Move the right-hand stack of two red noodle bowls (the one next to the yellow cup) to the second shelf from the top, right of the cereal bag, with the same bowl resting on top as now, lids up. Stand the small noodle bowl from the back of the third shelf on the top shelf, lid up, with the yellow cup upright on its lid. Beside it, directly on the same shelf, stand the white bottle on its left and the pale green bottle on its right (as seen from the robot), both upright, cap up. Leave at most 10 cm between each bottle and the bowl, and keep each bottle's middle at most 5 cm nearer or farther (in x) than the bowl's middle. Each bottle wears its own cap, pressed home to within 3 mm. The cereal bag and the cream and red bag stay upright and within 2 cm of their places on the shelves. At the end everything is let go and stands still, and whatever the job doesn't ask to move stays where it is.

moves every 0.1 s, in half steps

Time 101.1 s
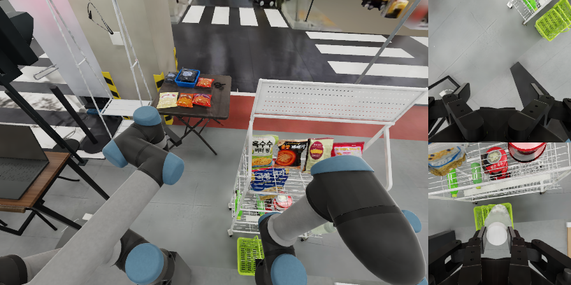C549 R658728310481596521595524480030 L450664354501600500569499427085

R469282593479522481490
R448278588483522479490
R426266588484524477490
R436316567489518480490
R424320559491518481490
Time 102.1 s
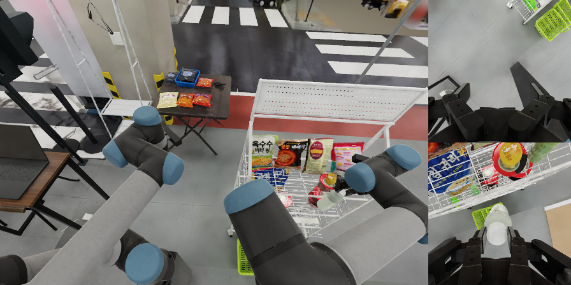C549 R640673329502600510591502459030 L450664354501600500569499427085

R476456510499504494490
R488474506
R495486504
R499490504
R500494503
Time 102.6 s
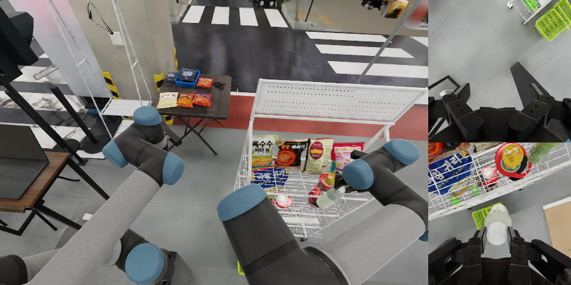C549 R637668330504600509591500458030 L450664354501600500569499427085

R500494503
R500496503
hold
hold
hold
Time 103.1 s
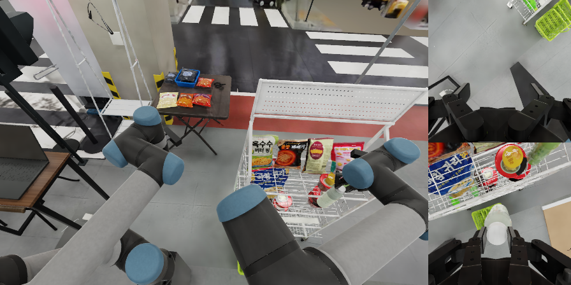C549 R637667331504599509591500458030 L450664354501600500569499427085

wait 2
R507508517
R520528565498500503490
R530558631494500505490
R531590693491500506490
R518614725489500505490
R508596684490500503490
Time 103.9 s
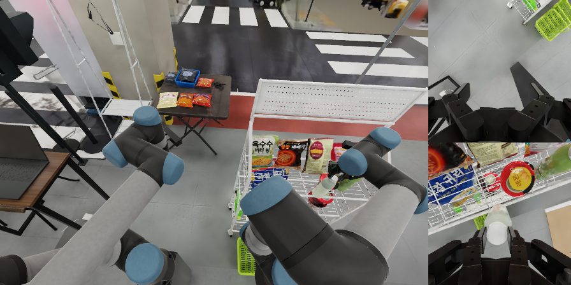C549 R640674347502600507591501458029 L450664354501600500569499427085

R498586653492500501490
R494558599
R496536558
R497520532
R499512516
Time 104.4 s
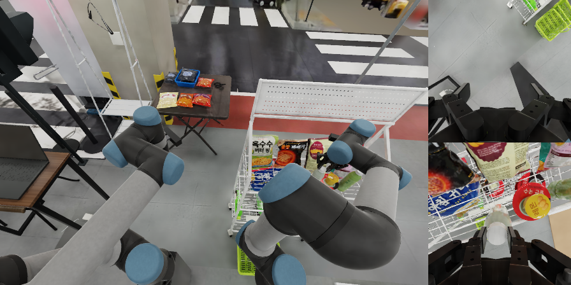C549 R640684365502600503591500458029 L450664354501600500569499427085

R500506507
R500504503
hold
hold
hold
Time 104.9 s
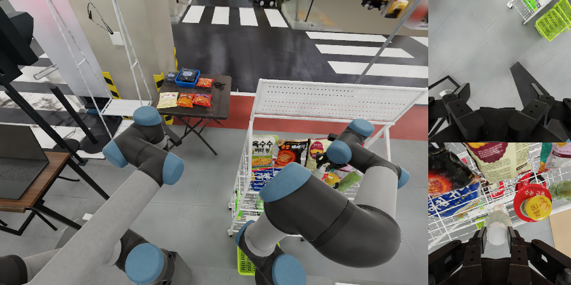C549 R640685366502600503591500458029 L450664354501600500569499427085

R500500500500500500530
R500500500500500500530
R500500500500500500530
R500500500500500500530
R500500500500500500529
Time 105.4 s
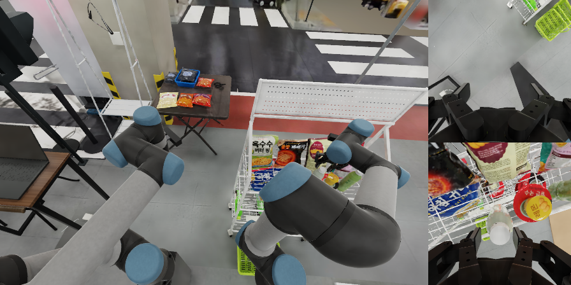C549 R640685366502600503591500458046 L450664354501600500569499427085

R500500500500500500514
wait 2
R496488485503502500500
R484464450508508496500
R463438406515516493500
R445422369520524489500
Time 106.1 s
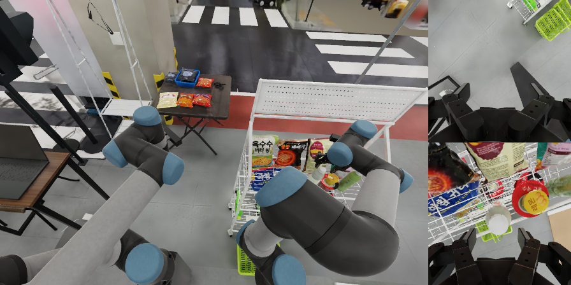C549 R638681361503600506589500455059 L450664354501600500569499427085

R433424355522526489500
R435440374520524489500
R449464408515516493500
R467482443508510496500
R480494469504506498500
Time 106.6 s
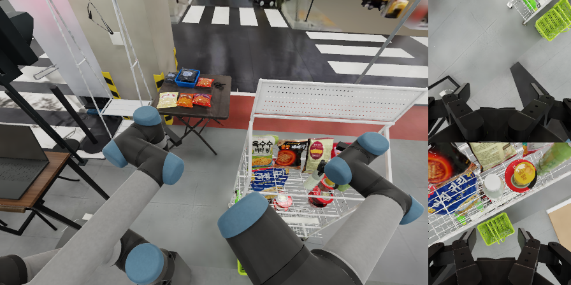C549 R631672345510599514584500446059 L450664354501600500569499427085

R490498483
R494502491
R496502495
R498504496
R497502498
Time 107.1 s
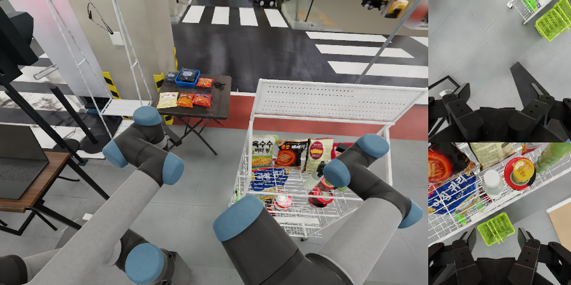C549 R630672343510598515584499446059 L450664354501600500569499427085

R498502499
hold
hold
hold
hold
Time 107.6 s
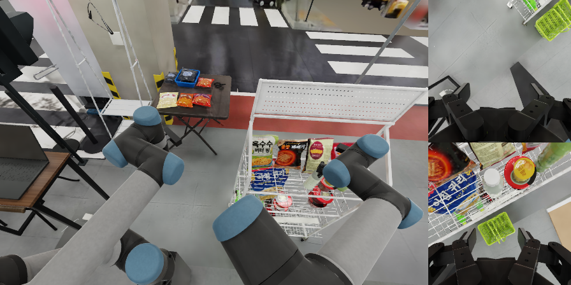C549 R629672343510598514584500445059 L450664354501600500569499427085

hold
hold
hold
hold
hold
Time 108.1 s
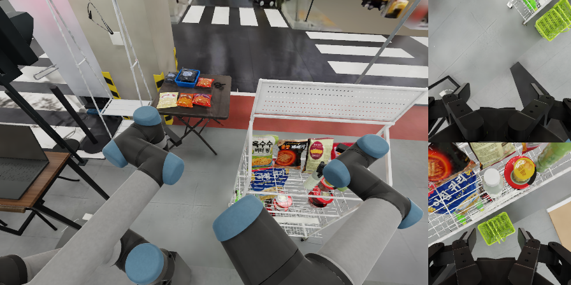C549 R629672343510598514584500445059 L450664354501600500569499427085

hold
hold
hold
hold
hold
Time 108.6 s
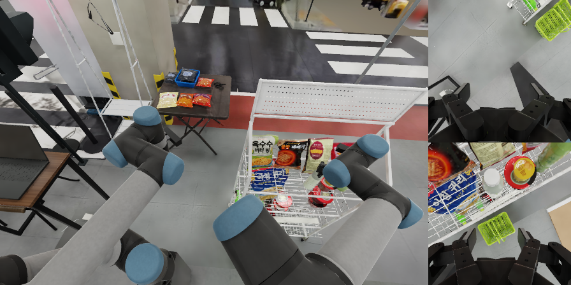C549 R629672343510598514584500445059 L450664354501600500569499427085

done
